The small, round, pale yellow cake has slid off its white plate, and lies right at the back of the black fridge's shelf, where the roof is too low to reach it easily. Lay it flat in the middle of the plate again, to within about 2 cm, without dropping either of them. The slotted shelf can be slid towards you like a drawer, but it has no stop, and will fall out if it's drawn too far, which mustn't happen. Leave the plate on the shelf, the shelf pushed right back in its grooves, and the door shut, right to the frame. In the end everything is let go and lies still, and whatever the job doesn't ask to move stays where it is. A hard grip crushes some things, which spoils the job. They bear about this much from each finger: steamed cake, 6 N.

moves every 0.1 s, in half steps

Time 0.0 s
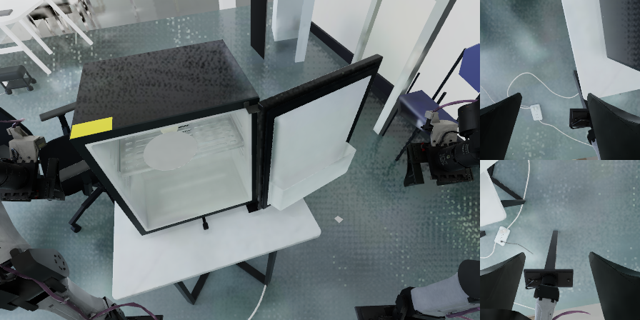C549 R619642353498588547600501502087 L366640347499588548600501501087

L507496490503502502500
L513494482508504503500
L538482456523512512500
L560466435539520519500
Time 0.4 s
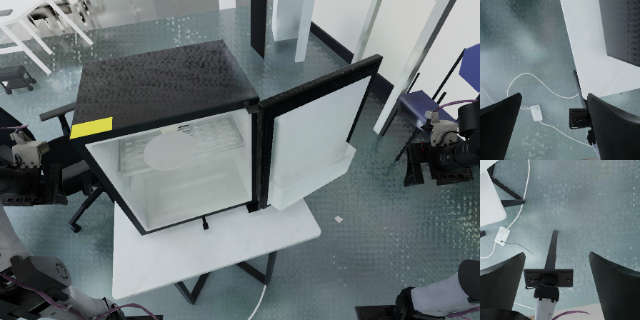C549 R619642353498588547600501502087 L368642345499587549600501500087

L603454417551536525494
L633452422559550528494
L650468442551566528492
L657480462544574528500
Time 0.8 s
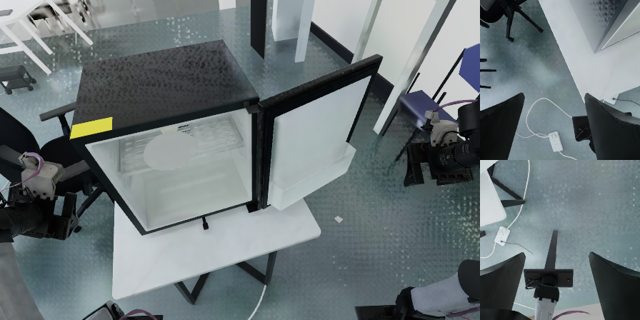C549 R619642353498588547600501502087 L390635329500567574595523480079

L649494481535580526494
L635508486528576526500
L618514495525570526494
L599516501526560529500
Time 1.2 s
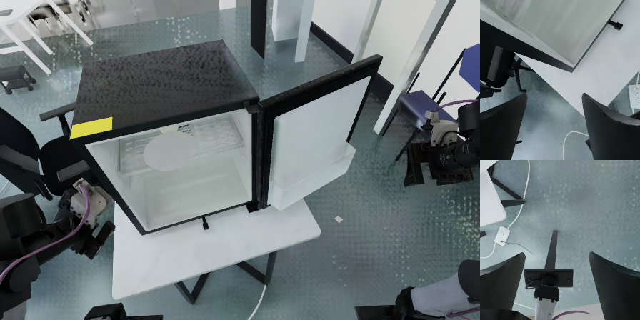C549 R619642353498588547600501502087 L416635327530555578571542443072

L588516515527546530494
L586514529529538531500
L593510542538524536495
L601504555547514537500
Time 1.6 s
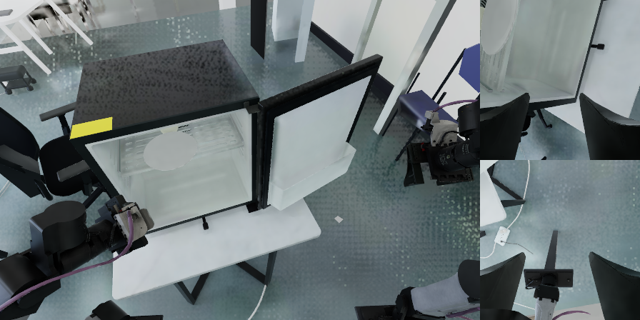C549 R619642353498588547600501502087 L438636330550545574542562434065

L608502563555498543494
L609504571562484551500
L591506572566470559494
L568504573565460563500
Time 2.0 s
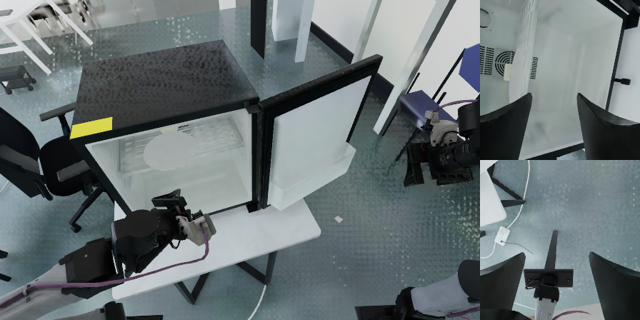C549 R619642353498588547600501502087 L464637341545527585528586458058

L537504575561454565494
L521506575554454565500
L504500572547460557495
L498500570541466553500
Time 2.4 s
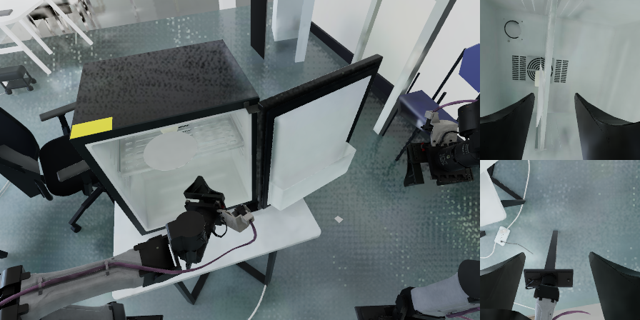C549 R619642353498588547600501502087 L473637354524506597514599491052

L494502582523476542500
L499504592509484534500
L506492576504494518500
L516466556507502500500
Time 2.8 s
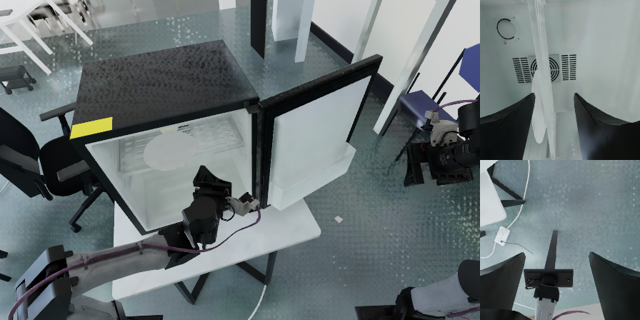C549 R619642353498588547600501502087 L472642367512505599495600495051

L516460529509506494500
L514466518508504493500
L510472510505504496500
L508472509505502496500
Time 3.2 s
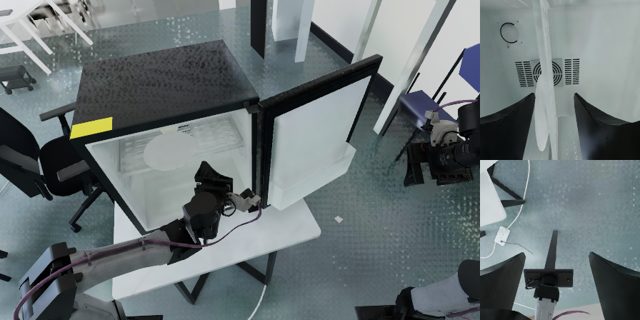C549 R619642353498588547600501502087 L473641369513504599496600496051

L507472508505502494500
L507472508505502494500
L504480505504502495500
L502490504
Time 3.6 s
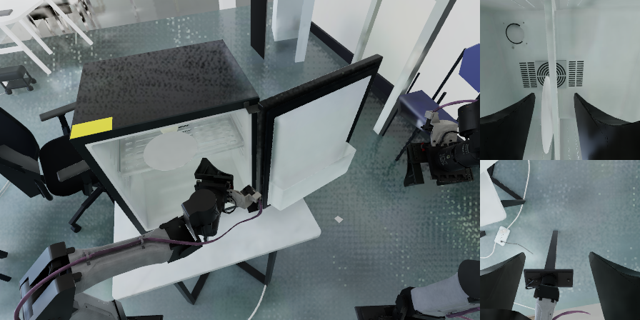C549 R619642353498588547600501502087 L474638370514502599498600498051

L502494501
L502496501
hold
hold
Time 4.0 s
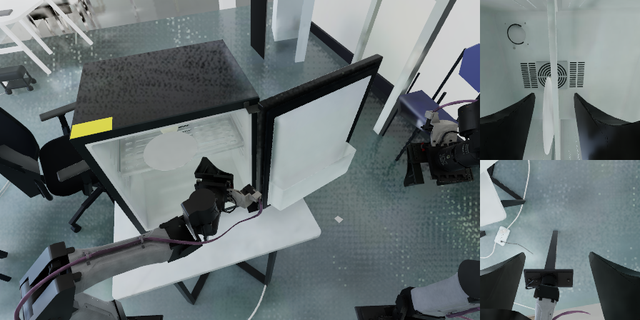C549 R619642353498588547600501502087 L474638370514502599498600498051

hold
L497500510
L495500524
L490498547
L490498564
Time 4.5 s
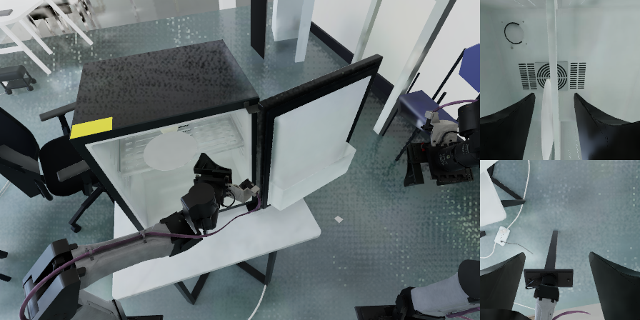C549 R619642353498588547600501502087 L472638376513502599498600499051

L493500557
L499502542
L507502520499506502460
L506500509500504500460
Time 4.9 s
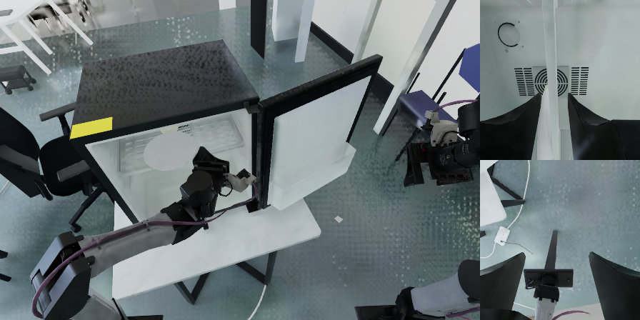C549 R619642353498588547600501502087 L471638382513502599499600499023

L506500502500502500466
L503502500499502502488
L502502501499502502493
L503500500499502502493
L500500500499502502493
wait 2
L501500498
L501500498
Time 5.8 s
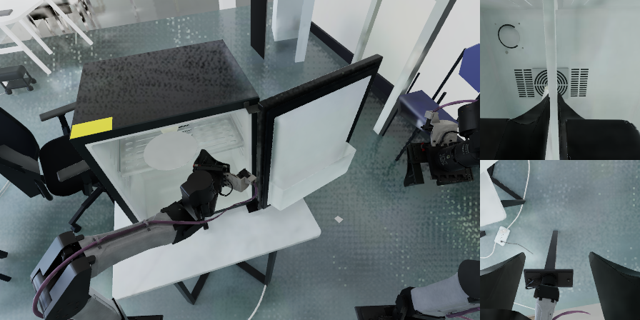C549 R619642353498588547600501502087 L472638383514502599499600498008

L504500491
L507498480
L516498452502506501493
L519496427502508501493
L528496401502510501493
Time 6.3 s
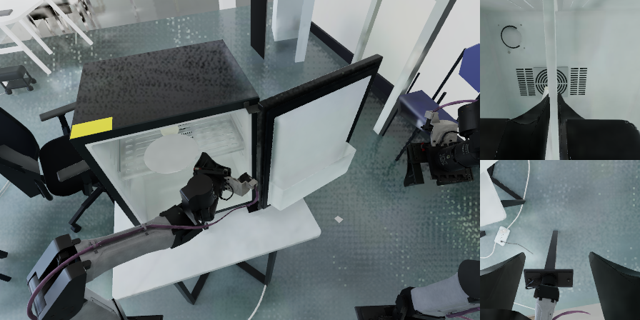C549 R619642353498588547600501502087 L473638378516502599499600498008

L530496393502508501493
L529496394
L529498394
L524500403502498501493
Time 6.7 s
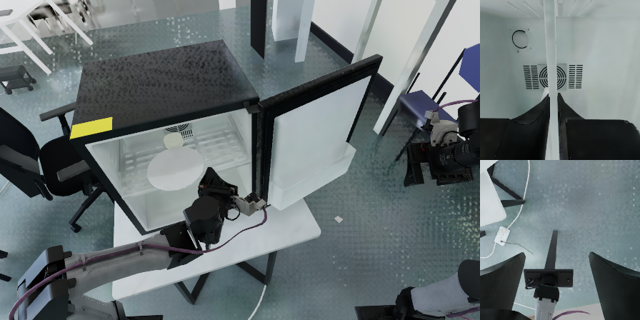C549 R619642353498588547600501502087 L478637363518502598499600498008

L519500410502494501493
L511500428502494501493
L504502444502494501493
L496502465502494501493
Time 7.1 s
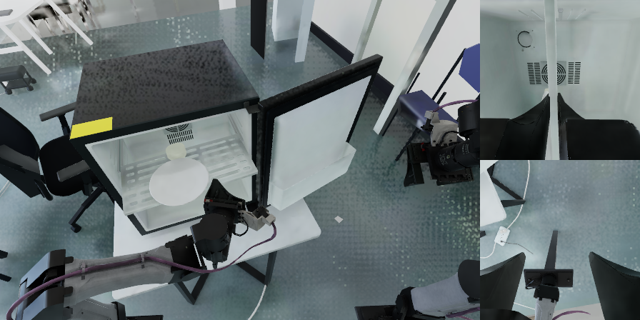C549 R619642353498588547600501502087 L482637354517502599499600498008

L491502478500494503493
L489502484500494503493
L489500484
L491500486
L491500486
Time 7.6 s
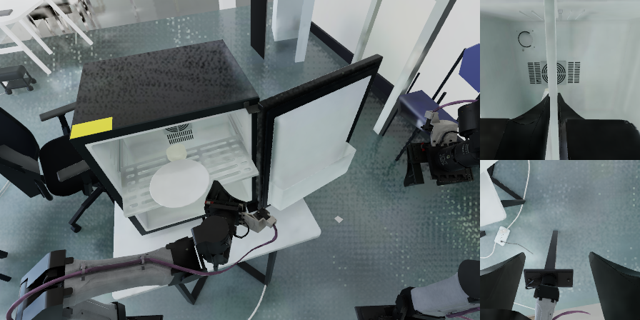C549 R619642353498588547600501502087 L482637353517502599499600498008

L490500487
L488500493
L488500496
L488500499
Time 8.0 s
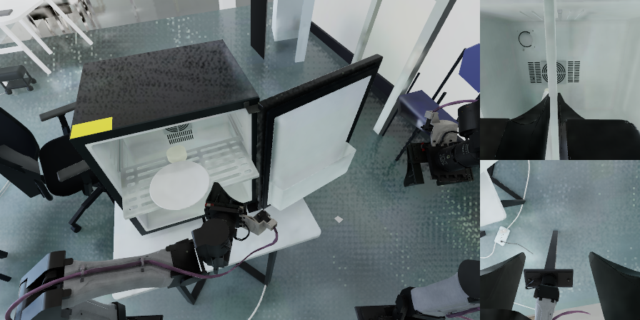C549 R619642353498588547600501502087 L483638351517502598499600498008

L488500499
L490500500
L489500502
L490498503
L492498501
L493498500
L493498500
L493498500
L494498501
L494498501
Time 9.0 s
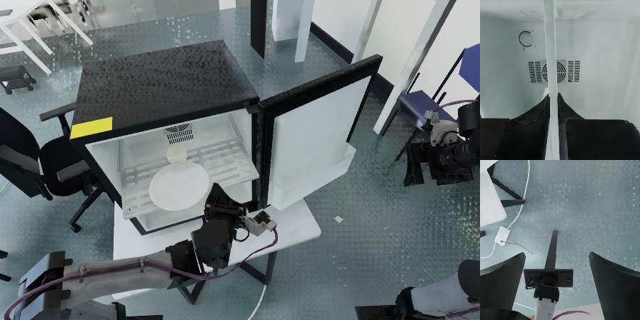C549 R619642353498588547600501502087 L482638351517502598498600499008

L494498501
L494498501
L494498501
L494498501
L494498501
L493500502500500500493
L492500501500504500493
L490500500
L492500501501506498493
L496502505
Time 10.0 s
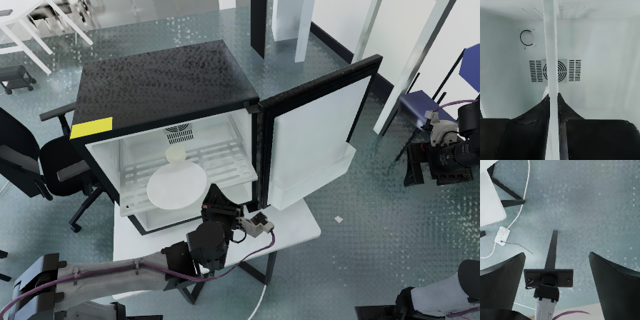C549 R619642353498588547600501502087 L481637350518501598498600499008

L501504506
L502504507
L502504507
L502504507
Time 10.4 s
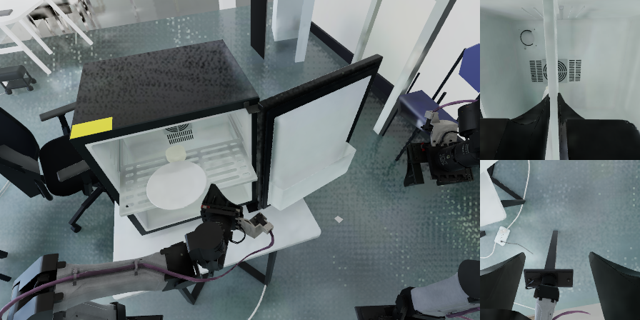C549 R619642353498588547600501502087 L481637350519501598498600499008

L502502507
L504502505
L505502504
L506502502
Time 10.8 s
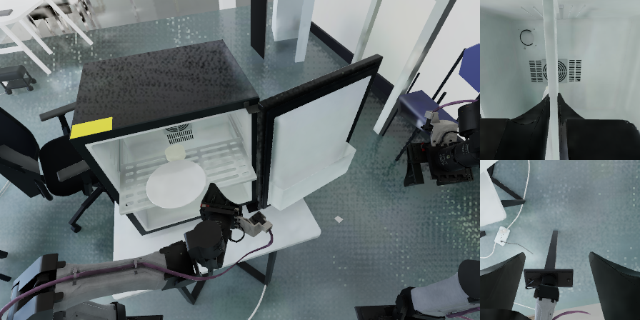C549 R619642353498588547600501502087 L480637351519501598498600499008

L506502499
L506502499
L506502499
L506502499
L506508499500502500532
L506516499500502500532
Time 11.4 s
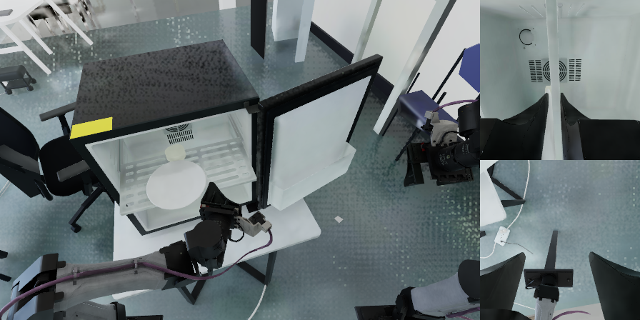C549 R619642353498588547600501502087 L479638351518501598497600499027

L508520499498504499534
L515524496500506497511
L521528495498508496506
L524528495497510498500
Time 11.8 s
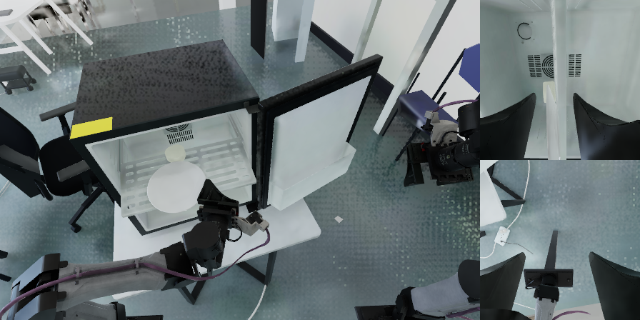C549 R619642353498588547600501502087 L477639351515500599497600500049

L526526495497510498509
L528522496497512498509
L528520496497512498506
L530520497497512498500
